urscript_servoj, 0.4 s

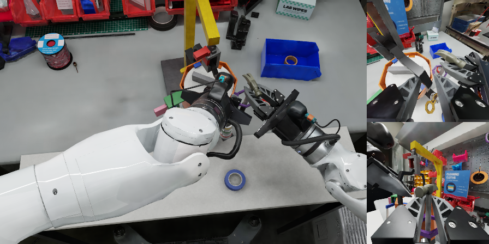R joints -6 2 -8 -126 81 -21 7, 475 -133 271, 73 66 15, 67 -74 0, 9. L joints -56 -60 25 -115 -162 20 41, 460 -78 268, 67 -38 -64, -49 -87 -1, 21. Camera 94 51 899, 44 -4 -90, -8 -100 0
servoj([-0.1050, 0.0341, -0.1436, -2.2071, 1.4131, -0.3655, 0.1233]) # right
rq_move(226) # right
servoj([-0.9827, -1.0487, 0.4325, -2.0063, -2.8312, 0.3547, 0.7204]) # left
rq_move(184) # left

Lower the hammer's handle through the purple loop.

servoj([-0.1410, 0.0108, -0.1807, -2.1858, 1.3698, -0.4263, 0.1078]) # right
rq_move(255) # right
